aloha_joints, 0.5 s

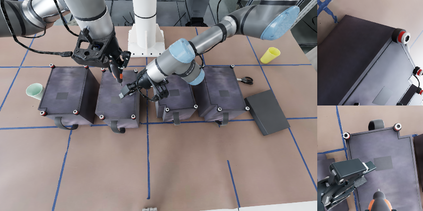R joints 45 -39 106 -123 122 65, 474 -113 302, -5 1 -100, -19 -98 0, 34. L joints -36 -142 -69 -150 -120 -127, 518 -94 188, 9 -70 -70, 59 -53 61, 56. Camera 807 9 705, -40 7 -91, 6 100 5
[-0.630, -2.471, -1.213, -2.627, -2.089, -2.219, 0.63, 0.783, -0.686, 1.854, -2.152, 2.135, 1.131, 0.38]

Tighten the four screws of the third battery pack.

[-0.629, -2.469, -1.211, -2.620, -2.089, -2.219, 0.63, 0.972, -0.651, 1.575, -2.056, 2.179, -0.054, 0.11]
